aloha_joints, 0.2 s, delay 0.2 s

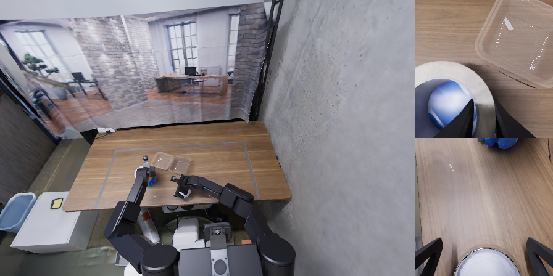R joints -53 -4 68 -62 -47 17 50, 470 207 42, 17 63 -76, 96 -27 -1, 98. L joints 45 -43 -40 71 55 16 -58, 592 394 72, 56 3 -83, 5 -100 0, 22. Camera -73 42 1156, 65 -4 -75, -7 -100 -1
[0.777, -0.746, -0.705, 1.240, 0.960, 0.282, -1.017, 0.22, -0.921, -0.066, 1.190, -1.074, -0.820, 0.292, 0.868, 0.98]

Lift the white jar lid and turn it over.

[0.782, -0.737, -0.707, 1.224, 0.958, 0.280, -1.011, 0.09, -0.951, -0.066, 1.235, -1.060, -0.855, 0.282, 1.102, 1.00]
